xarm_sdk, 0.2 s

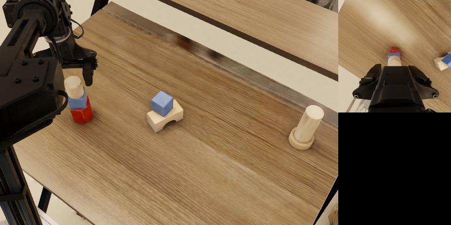R 261 234 117, 0 -1 -100, 62 -79 1, 50. Camera 16 -145 599, 48 34 -81, 58 -81 0
arm.set_servo_cartesian([261.2, 233.6, 117.2, 179.6, 0.3, 38.2])
arm.set_gripper_position(827)

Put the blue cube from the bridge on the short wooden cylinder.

arm.set_servo_cartesian([278.3, 212.6, 149.3, 180.3, -0.9, 30.3])
arm.set_gripper_position(848)
